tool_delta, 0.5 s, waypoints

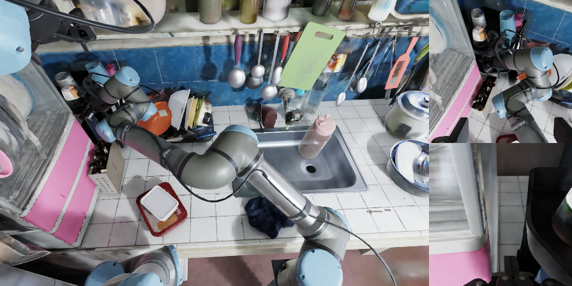R -559 642 672, -82 58 -3, -4 0 100, 0. L -322 242 440, -27 82 51, 88 0 47, 88. Camera 934, -2 77 63, 100 2 0

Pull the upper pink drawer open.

R504495516500500500499 L500500500500500500500
